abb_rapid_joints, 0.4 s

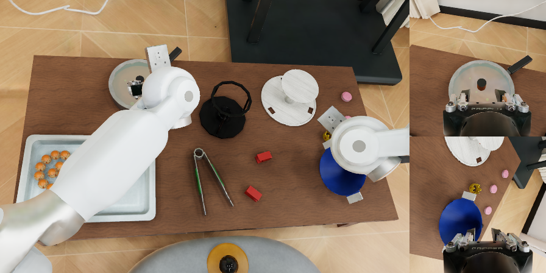R joints 33 53 -106 112 141 -38 82, 413 -331 379, 26 -58 -77, 47 -63 62, 32. L joints 26 -63 24 -81 -91 27 -65, 643 176 312, 59 15 -79, 24 -97 0, 51. Camera 158 198 1068, 39 -20 -90, -10 -98 18
T_ROB_R: MoveAbsJ [32.9,52.5,-105.7,112.4,141.0,-38.1,81.7], vmax, fine, tool0;
T_ROB_R: g_MoveTo 32.2;
T_ROB_L: MoveAbsJ [26.1,-62.8,23.5,-80.9,-90.7,26.9,-64.8], vmax, fine, tool0;
T_ROB_L: g_MoveTo 50.9;

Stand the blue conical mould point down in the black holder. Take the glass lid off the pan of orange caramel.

T_ROB_R: MoveAbsJ [33.1,54.5,-111.0,109.1,136.6,-36.2,74.8], vmax, fine, tool0;
T_ROB_R: g_MoveTo 32.1;
T_ROB_L: MoveAbsJ [24.9,-64.3,24.8,-74.4,-88.5,26.2,-59.8], vmax, fine, tool0;
T_ROB_L: g_MoveTo 50.2;
